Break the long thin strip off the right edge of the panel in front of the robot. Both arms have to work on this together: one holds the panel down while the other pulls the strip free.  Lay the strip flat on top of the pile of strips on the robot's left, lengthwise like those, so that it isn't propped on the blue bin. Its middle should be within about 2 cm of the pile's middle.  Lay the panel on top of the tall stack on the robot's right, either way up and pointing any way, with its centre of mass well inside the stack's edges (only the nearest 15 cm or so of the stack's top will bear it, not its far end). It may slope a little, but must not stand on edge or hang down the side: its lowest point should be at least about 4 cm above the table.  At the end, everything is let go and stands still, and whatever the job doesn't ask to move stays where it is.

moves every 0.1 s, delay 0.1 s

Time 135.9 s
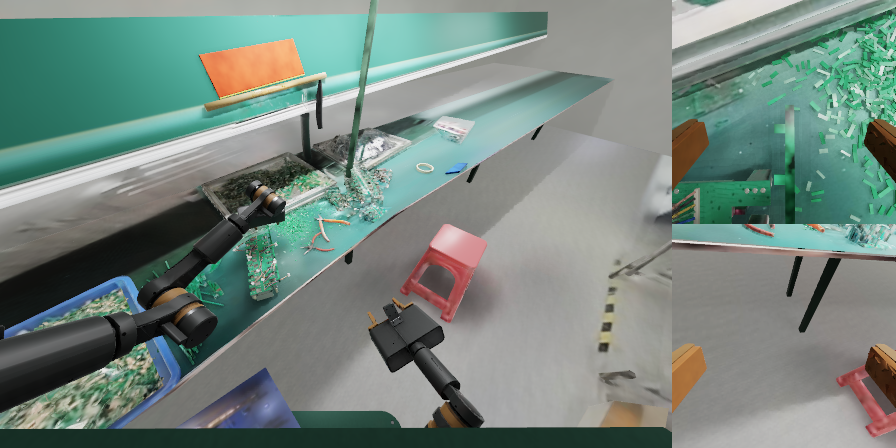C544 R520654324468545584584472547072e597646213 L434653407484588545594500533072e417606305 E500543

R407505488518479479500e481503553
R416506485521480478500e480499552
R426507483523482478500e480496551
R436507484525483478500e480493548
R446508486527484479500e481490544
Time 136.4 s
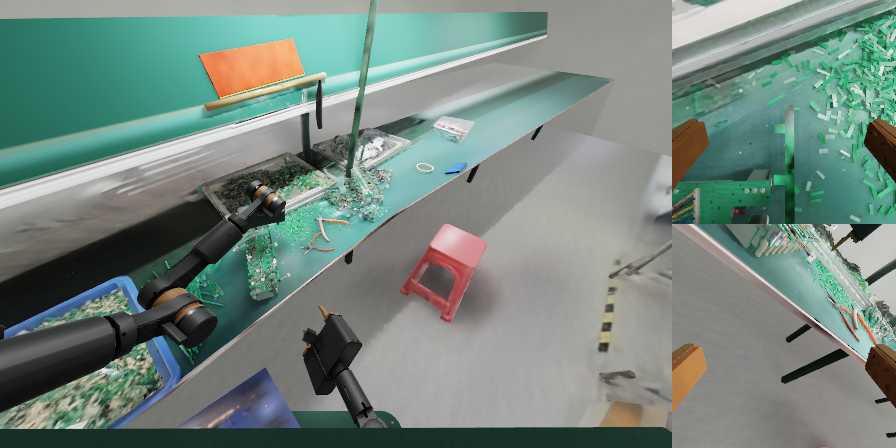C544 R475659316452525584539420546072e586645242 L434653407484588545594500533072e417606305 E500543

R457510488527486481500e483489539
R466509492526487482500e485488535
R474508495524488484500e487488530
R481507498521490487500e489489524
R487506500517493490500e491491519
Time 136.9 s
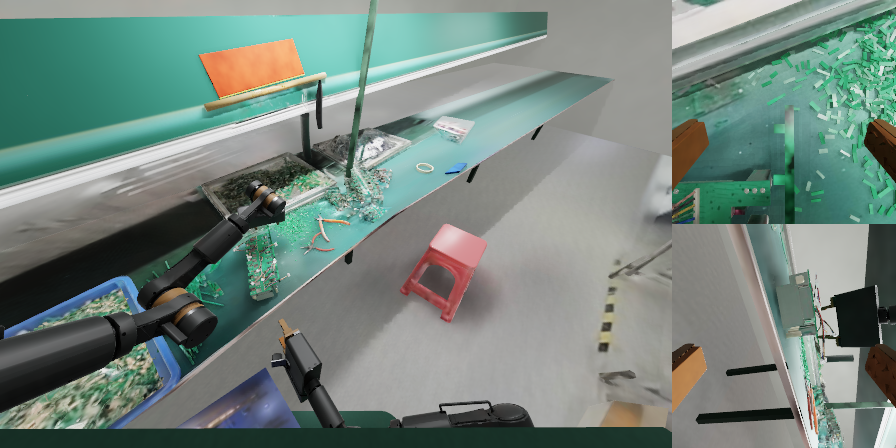C544 R460663313439506579507401513072e579640257 L434653407484588545594500533072e417606305 E500543

R491504500512495493500e493493513
R495502500507497496500e496496507
Re498498503
hold
hold
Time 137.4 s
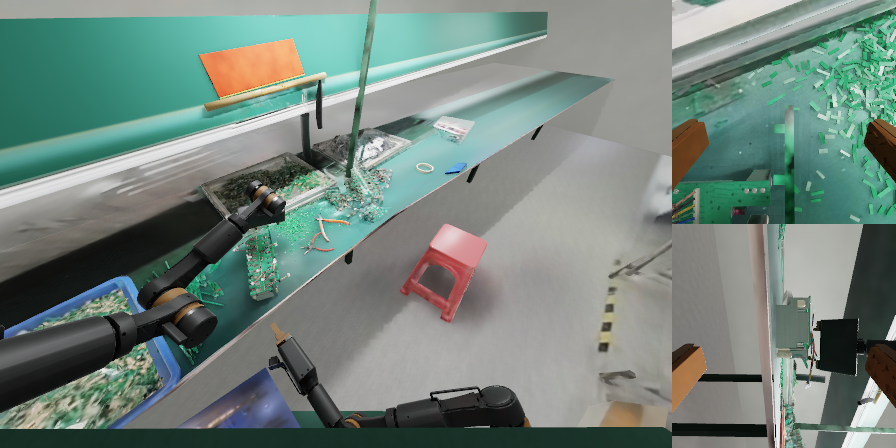C544 R458664313436501577499400500072e577638262 L434653407484588545594500533072e417606305 E500543

hold
hold
L500503500500500500460
L500505501500500500460
L500505502500500500464
L500504502500500500476
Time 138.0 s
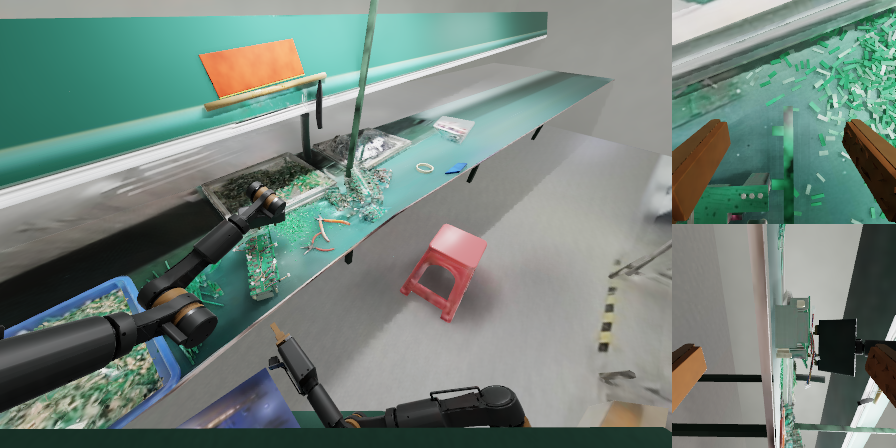C544 R458664313436501577500400500072e577638262 L434655407484588545594500533040e417606305 E500543

L500503501500500500487
L500503500500500500495
L499503500
L499503501
L500503501
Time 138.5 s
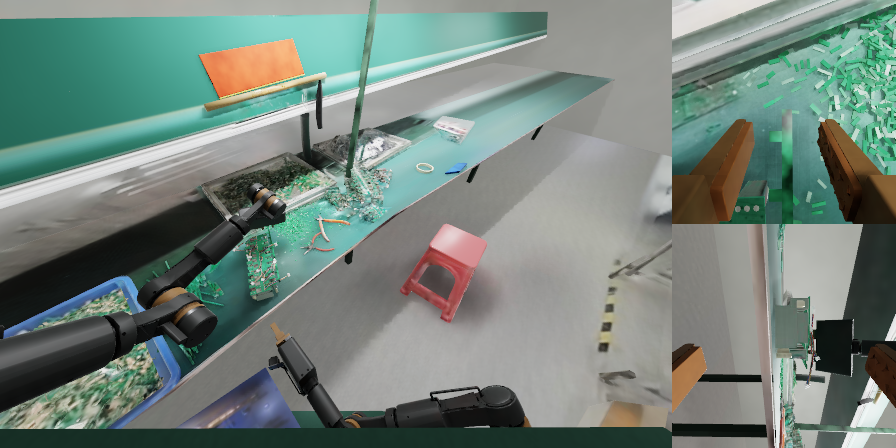C544 R458664313436501577500400500072e577638262 L434656408484588545594500533029e417606305 E500543

L500503500
L500503500
L500503500
L500502500
L500502500
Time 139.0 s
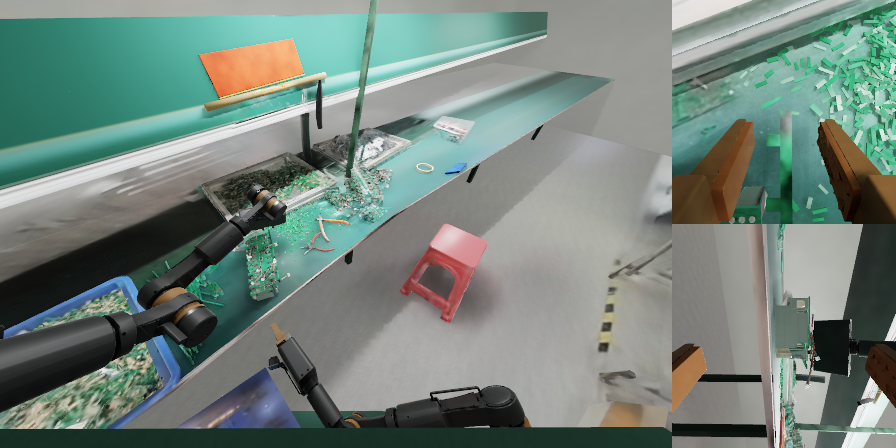C544 R458664313436501577500400500072e577638262 L434657408484588545594500533029e417606305 E500543

L500503500
L500503500
L500502500
L500502500
L500503500
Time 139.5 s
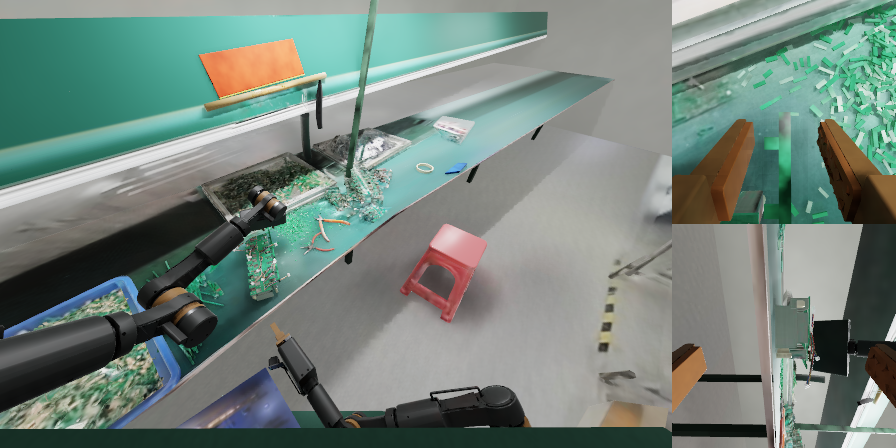C544 R458664313436501577500400500072e577638262 L435658408484588545594500533029e417606305 E500543

hold
L500500500500501500472
L500500500500501500472
L500501500500500500481
L500500500500500500493
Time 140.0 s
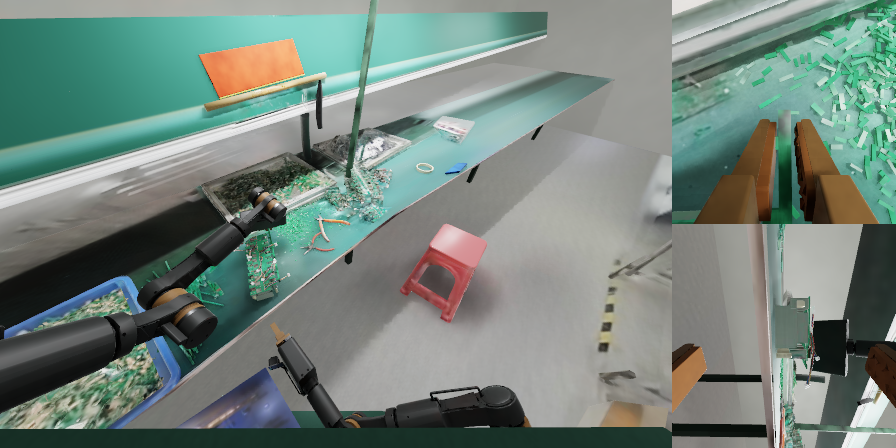C544 R458664313436501577500400500072e577638262 L435659408485588545595500533005e417607304 E500543

hold
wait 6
R498500501 L501500494
R496499502 L503500488
R495498503 L503502486
R495499503 L503501487
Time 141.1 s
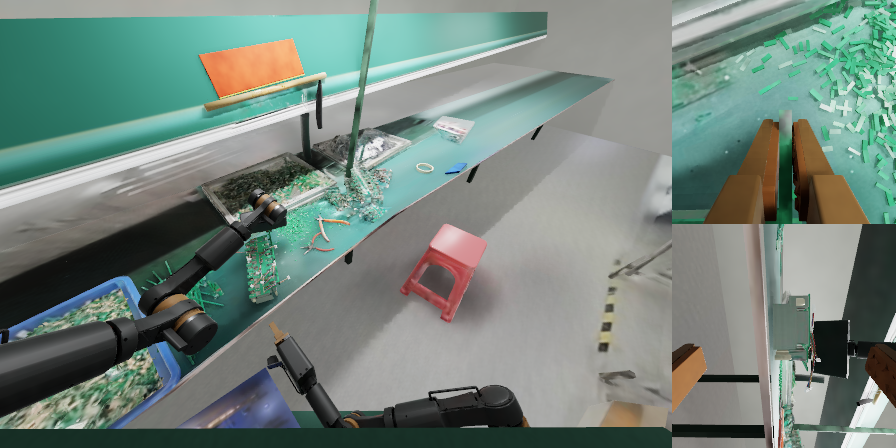C544 R456663314436500577500400500072e575637263 L436658404485588545595500532005e417611302 E500543

R498500502 L502501492
R497499502 L502501492
R496499503 L503500488
R496498503 L503501486
R496499502 L503501487
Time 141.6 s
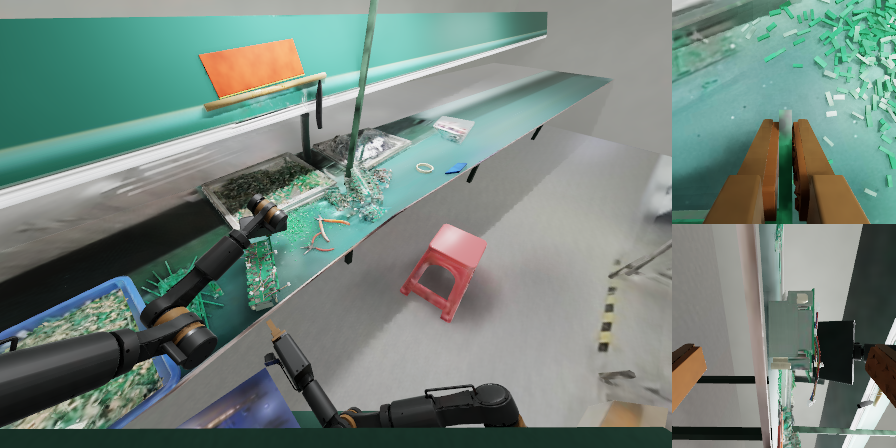C544 R455663315436500577500400500072e574636263 L437658398485588545595500532005e417615298 E500543

R497499501500501501500 L502501492
R497499502 L502501493
R496499502 L502501491
R496499502 L503501490
R497499502 L502501491
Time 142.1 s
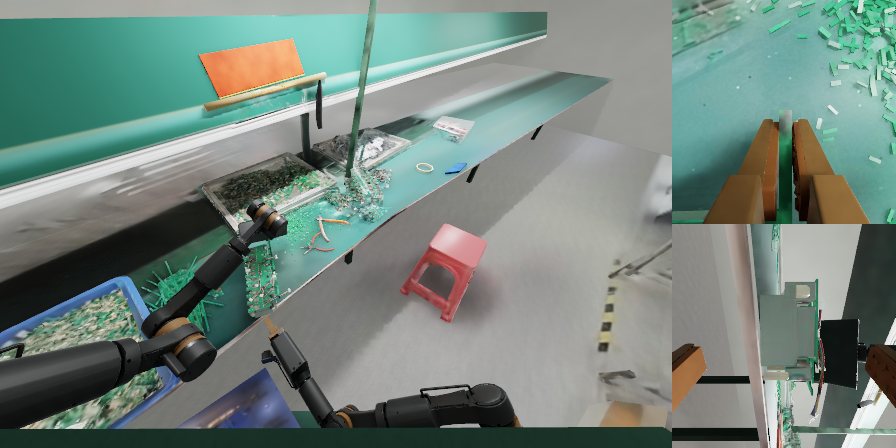C544 R453662316436500577501400500072e571636263 L437659394484588545595500532005e417619295 E500543

R498499501 L502501492
R498499501 L502501493
R498500501 L501501495
R498500501 L501500495
R498500501 L501500495
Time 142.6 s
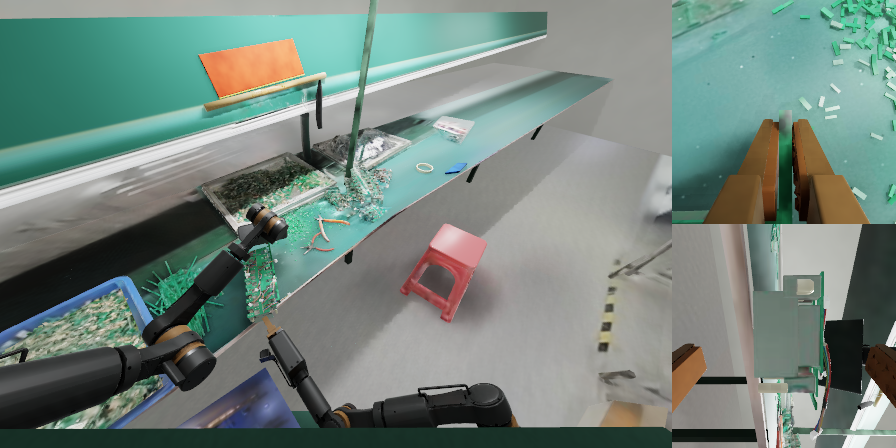C544 R452662317436500577501400500072e570635263 L438659390484588545595500532005e417622292 E500543

R498499501 L501501495
L501501495
R499500501 L501500496
R499500501 L501500497
R499499501 L501501497
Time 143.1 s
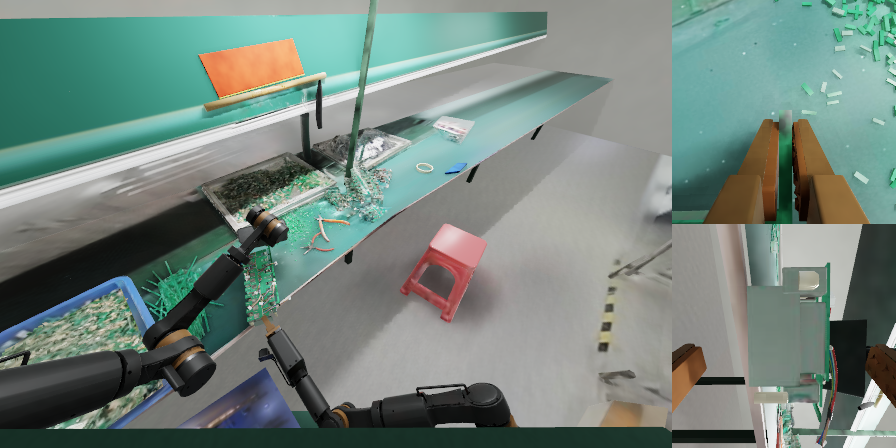C544 R451662317436500577501400500072e569635263 L439659388484588545595500532005e417623291 E500543

L501500497
R499500501 L501500497
L501501497
R499500500 L501500497
R499500501 L500500497
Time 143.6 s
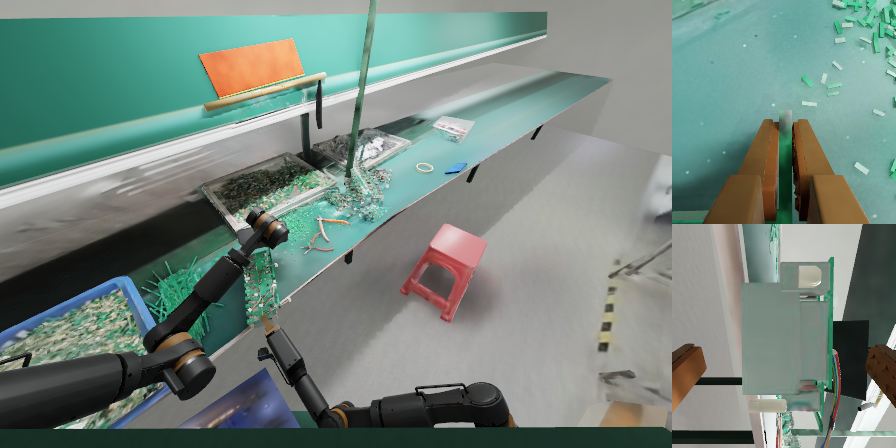C544 R451662318436500577501400500072e569635263 L439659387484588545595500532005e417624290 E500543

L500500497
R499499500 L501501497
R499500500 L501501497
R499500501 L500500497
L500500497
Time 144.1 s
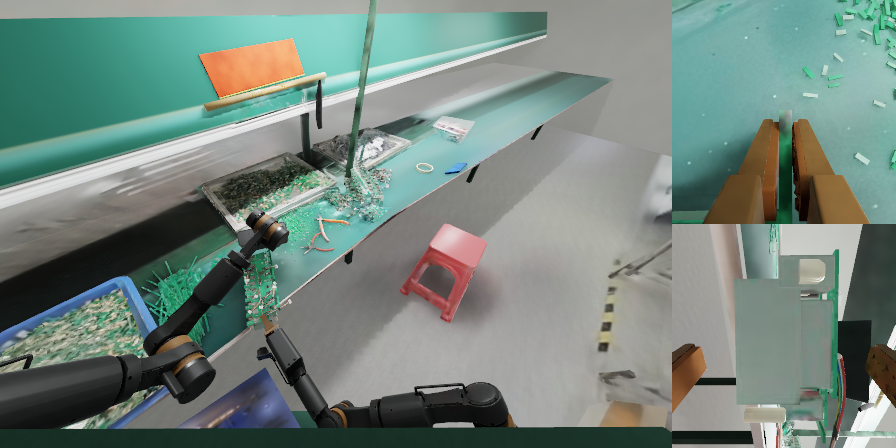C544 R450662318436500577501400500072e568635263 L439659385484588545595500532005e417625289 E500543

R499499500500501500460
R499500500500501500460
R499500500500500500460
R500500501500500500460
R500500500500500500460
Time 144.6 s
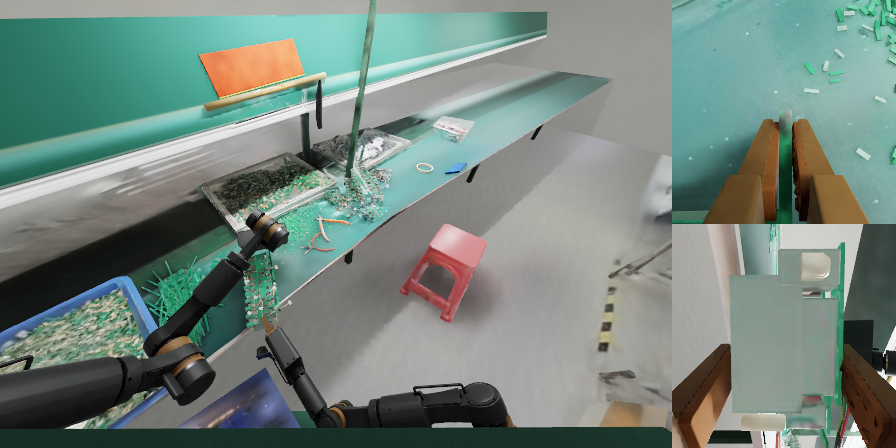C544 R450662318437500578500400500039e568634263 L439659385484588545595500532005e418625289 E500543

R500500500500500500461
R500500500500500500461
R500500500500500500461
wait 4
L506500503
L512500505
L508499503
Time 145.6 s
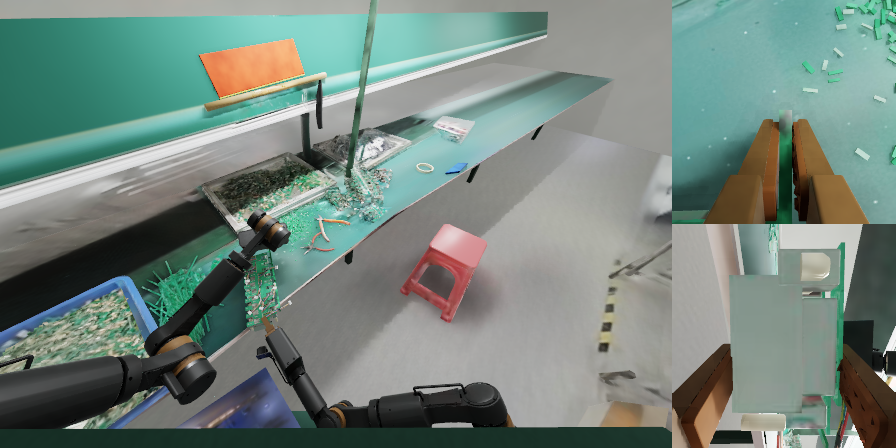C544 R450662319437500578501400500039e568634263 L442659386484588545595500532005e419624289 E500543

L508499504
L510500506
L508499505
L508498506
L510497507
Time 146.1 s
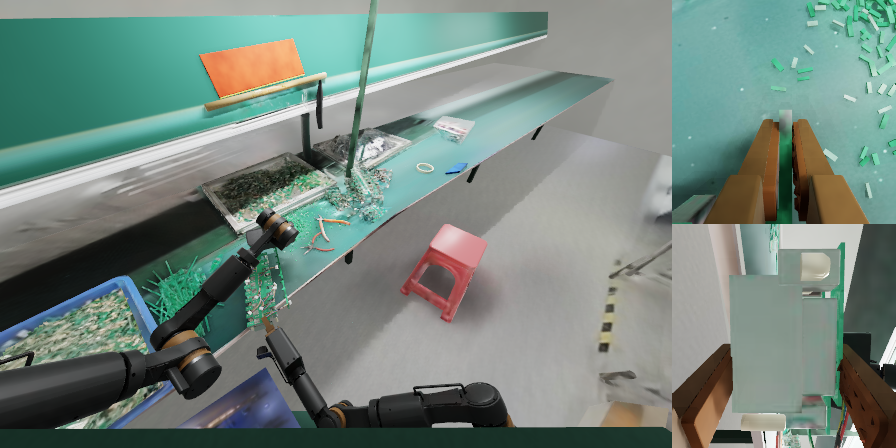C544 R450662319437500578500400500039e568634263 L446660388484588544594500533005e422621291 E500543

L506497505
L503493504
L504488504
L504486504
L502492503
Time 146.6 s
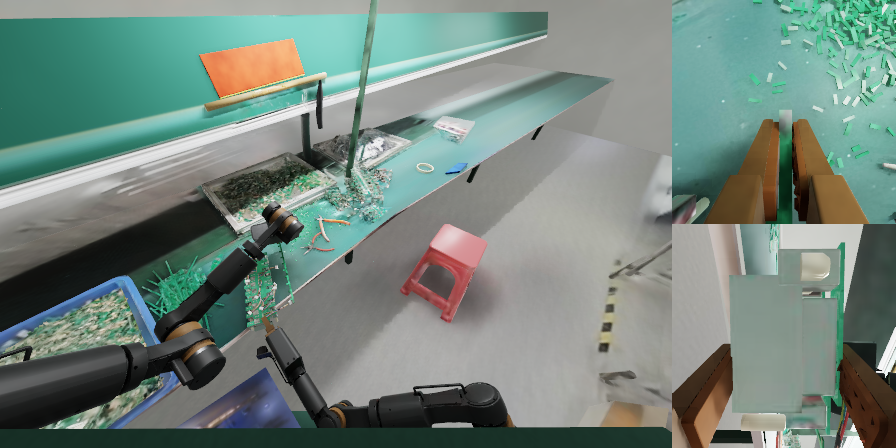C544 R450662319437500578500400500039e568634263 L449655390484588545594500533005e424618294 E500543

L500492501
L499487500
L499485500
L499486500
L499486500
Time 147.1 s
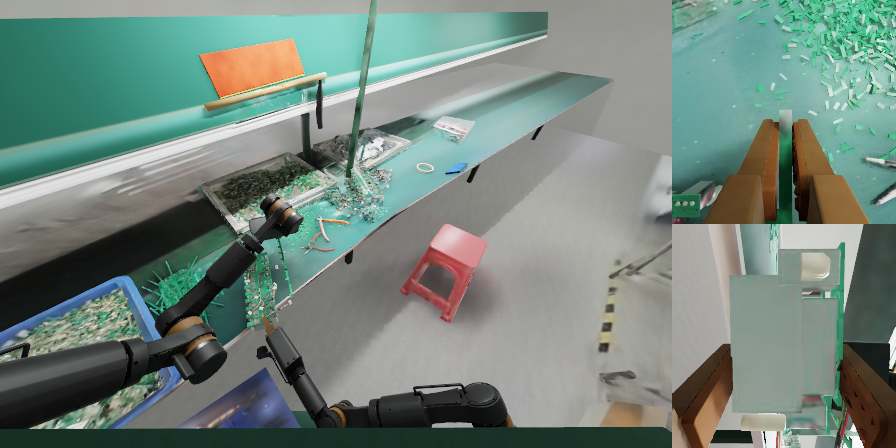C544 R450662319437500578500400500039e568634263 L448649390484588545594500533005e424616295 E500543

L500490501
L499490500
L497487498
L497486499
L497487499
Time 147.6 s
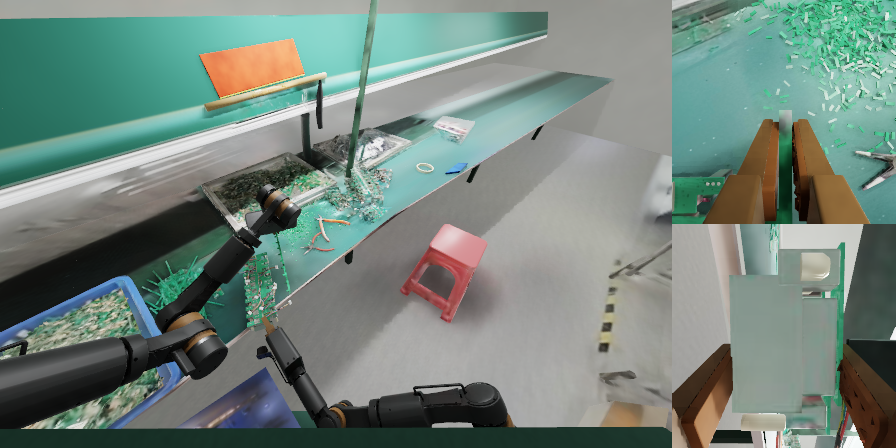C544 R450662319437500578500400500039e568634263 L447643389484588545594500533005e424614297 E500543

L497487498
L497488499
L498494500
hold
hold
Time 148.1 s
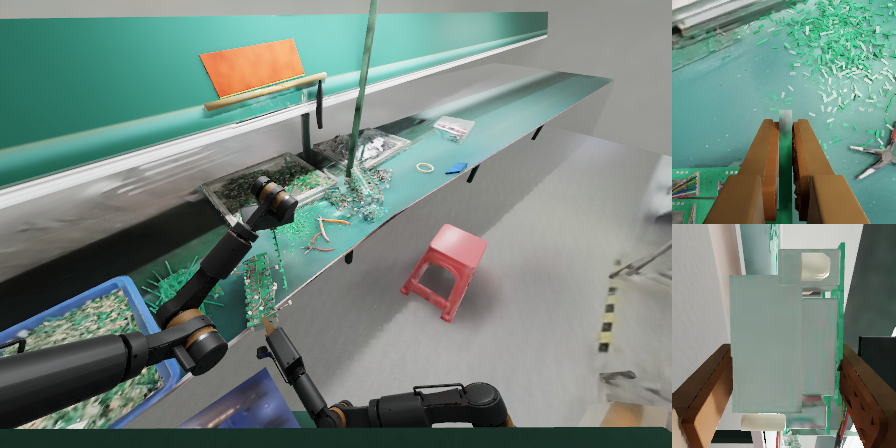C544 R450662319437500578500400500039e568634263 L447638388485588545595500533005e424615297 E500543

hold
L494501500500500499496e499503498
L477504499501498497496e495511492
L451509495501495496496e491521484
L426514488501492496496e488528476
L404519478502488497496e486532470
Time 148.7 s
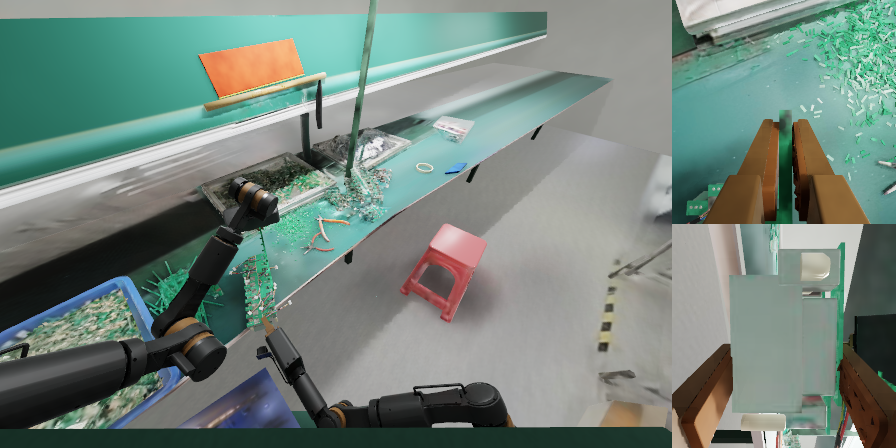C544 R450662319437500578500400500039e568634263 L427640387486588546592494539005e421621291 E500543

L390523463502485500496e486533465
L386520450501483504497e486529465
L397518442499484505497e488524467
L420512447499488505497e492518473
L451508465499492504497e496510483
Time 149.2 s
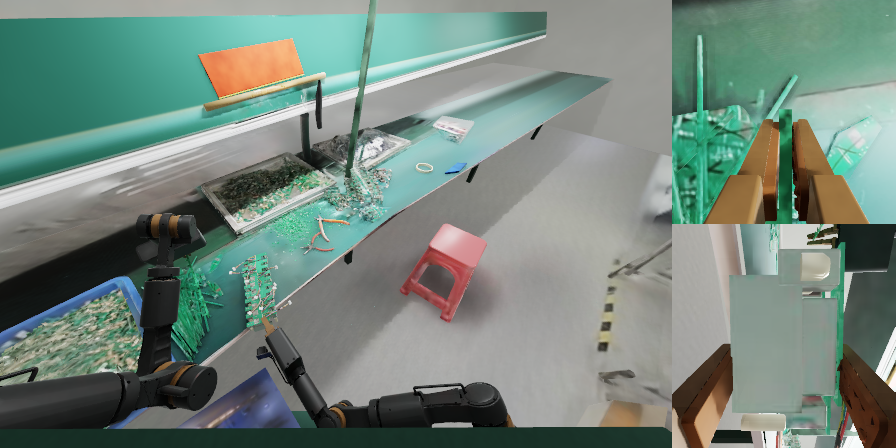C544 R450662318437500578500400500039e568634263 L368650360468586540577499564005e415634276 E500543

L482503485500497501497e498504493
L497501497
hold
hold
hold
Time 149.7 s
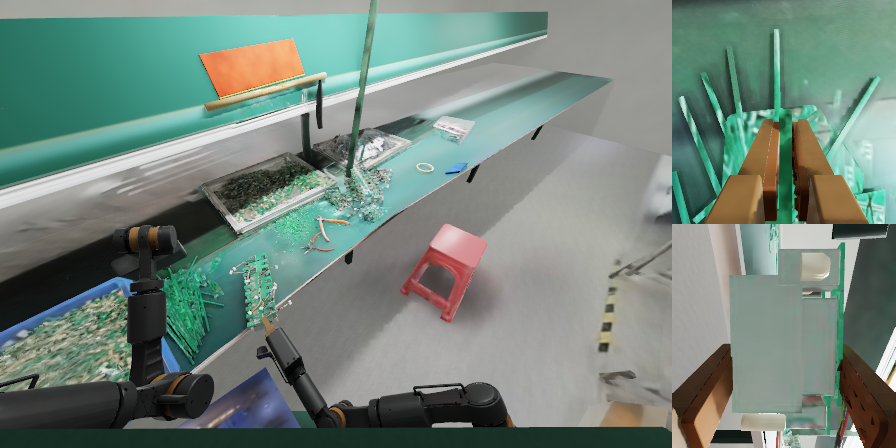C544 R450662319437500578500400500039e568634263 L366651358467586540576500565005e414636272 E500543

L500504501
L500509501
L500510500
L499510500
L499506500
L500505500
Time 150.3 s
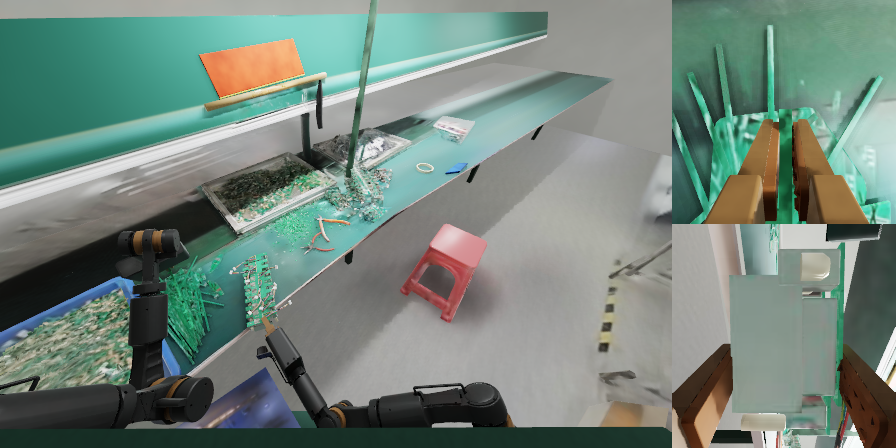C544 R450662319437500578500400500039e568634263 L366655359467585541577499564005e414637271 E500543

L500506501499500501496
L500507500
L500506500
L500505500
L500505500
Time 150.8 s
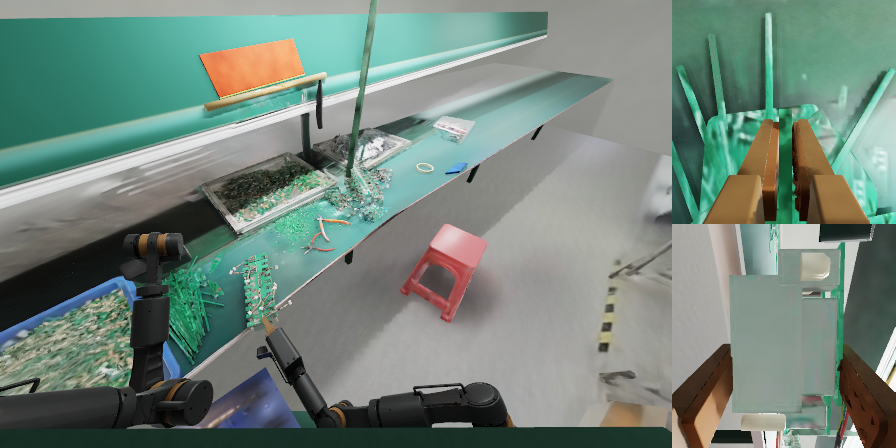C544 R450662319437500578500400500039e568634263 L366657360466585540577500564005e414638270 E500543

L500505500
L500503500
L499502499
L499503500
L500503500
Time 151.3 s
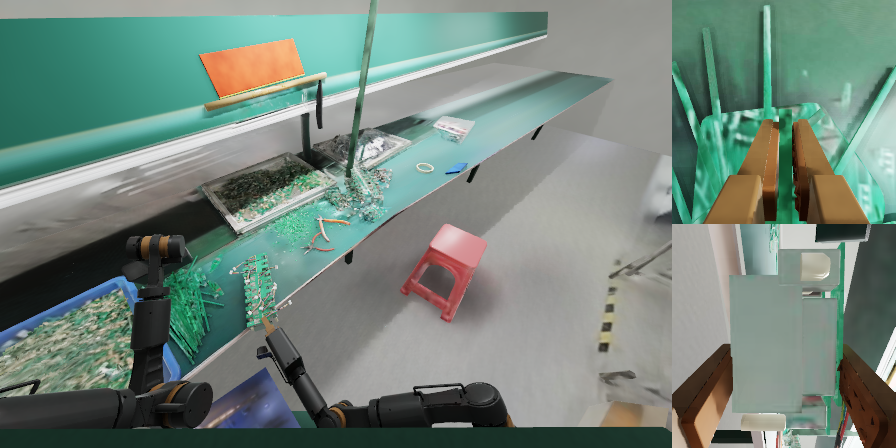C544 R450662319437500578500400500039e568634263 L366659360466585540577500564005e413638269 E500543

L500503500
L500503500
L500503499
L500503499
L500503500
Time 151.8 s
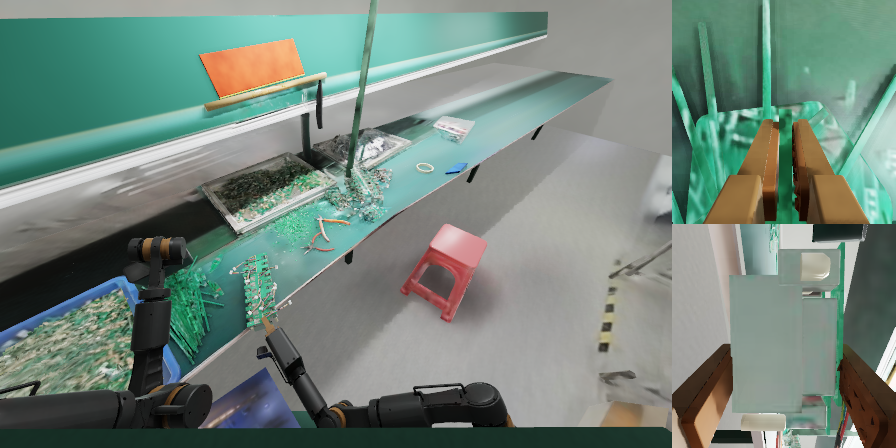C544 R450662319437500578500400500039e568634263 L366661360466585540577501564005e413639268 E500543

hold
L500502500
L500503500
L500503500
L500503500
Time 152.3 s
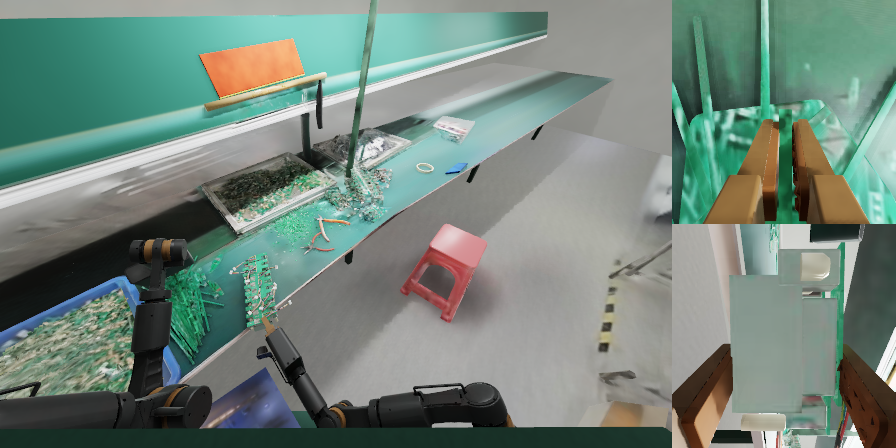C544 R450662319437500578500400500039e568634263 L366662360466585540577500564005e413639268 E500543

hold
hold
hold
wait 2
L500500500500500500516
L500500500500500500516
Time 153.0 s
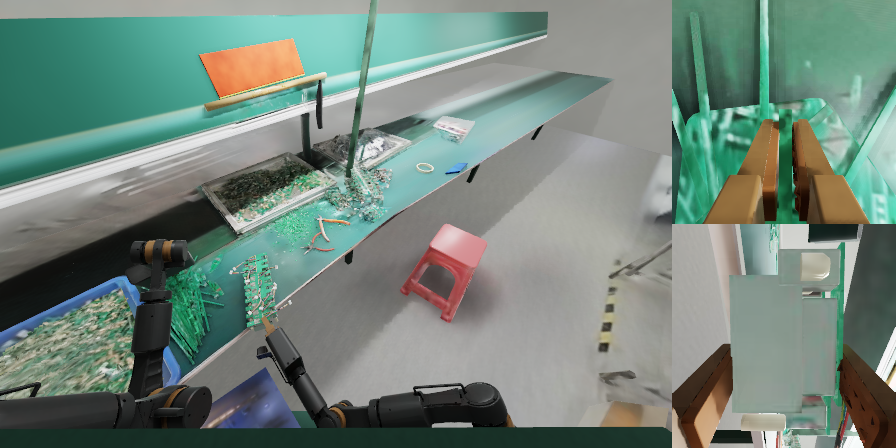C544 R450662319437500578500400500039e568634263 L366662360466585540577500564010e413639267 E500543

L500500500500500500510
hold
hold
hold
R500496500 L500494500
R500492500 L501488499
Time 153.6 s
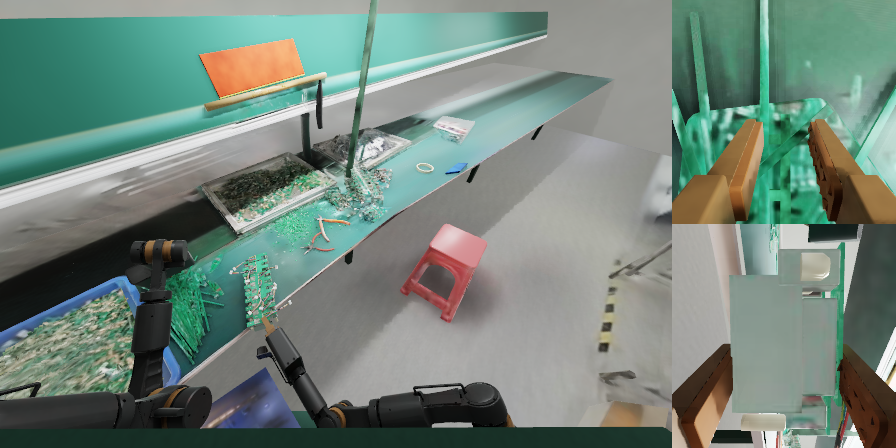C544 R450661318437500577500400501039e568634263 L366662359466586539577501564020e413639268 E500543

R500491500 L501486500
R500490501 L501486500
R500490501 L501486499
R500490500 L502486498
R500489500 L502486498
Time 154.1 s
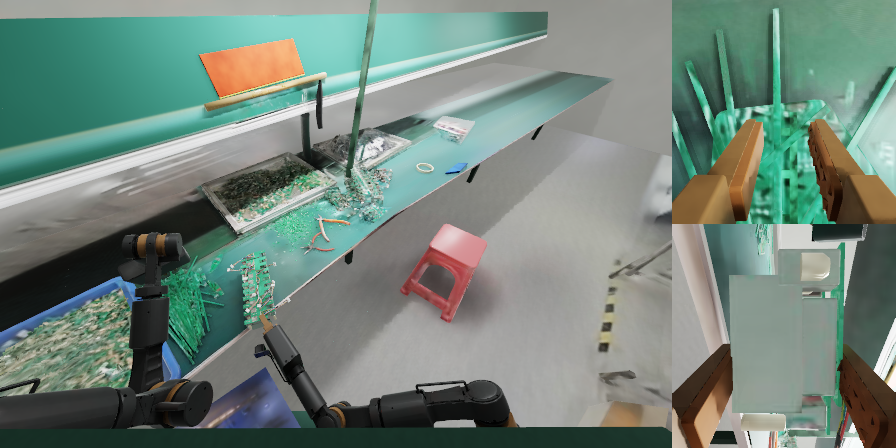C544 R450657318437501577500400501039e569634264 L366655358466586539576501565020e414637270 E500543

R501490501 L502486498
R501492500 L501489499
R500492500 L502490499
R500490501e500495510 L503488497
R500489500e500494512 L503487496
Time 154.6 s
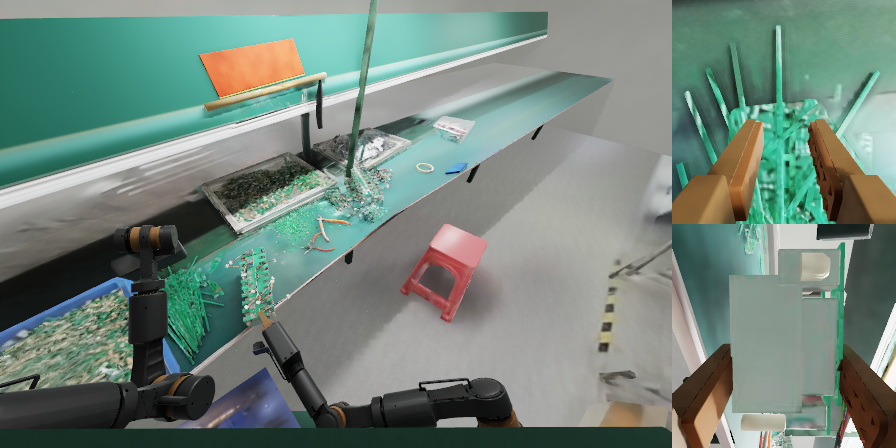C544 R450651319437501578500400501039e571634266 L367648356466586539576501565020e415636273 E500543

R499488500 L503487496
R500488500 L503487497
R500492500 L503490498
R500497500 L501496499
Re499496506
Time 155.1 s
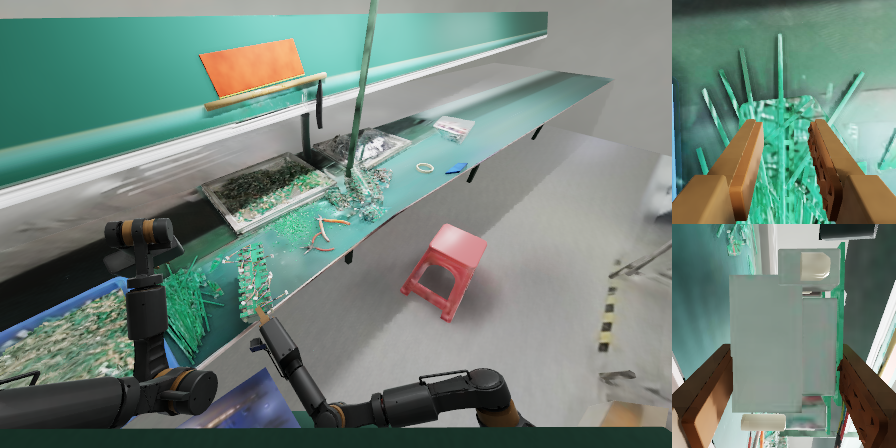C544 R450647318437500577500400501039e571633269 L368644355466586539576501565020e416635275 E500543

Re499496506
hold
hold
hold
hold
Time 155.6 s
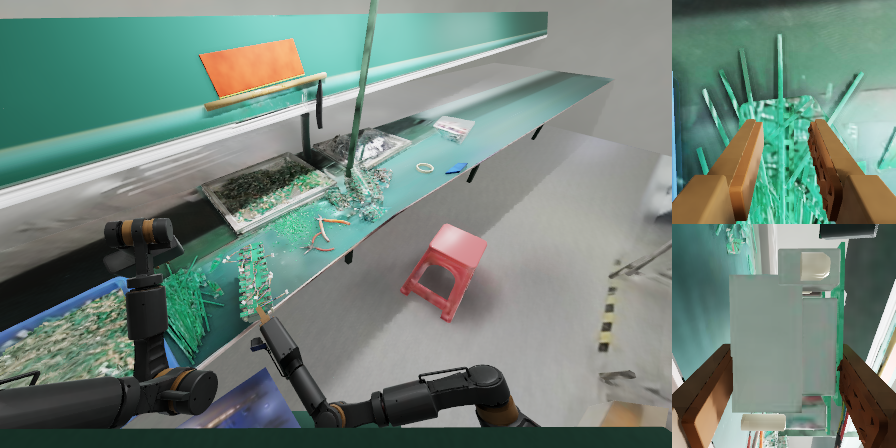C544 R450647319437500578500400501039e573631273 L368644355466586539576501565020e416635275 E500543

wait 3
R507498506500502500490e503499504
R525493521500507501490e511496513
R548486539500512502490e522491525
R567482550500517502490e531485534
R582480555501520500490e536480538
R589478552500521499490e539475538
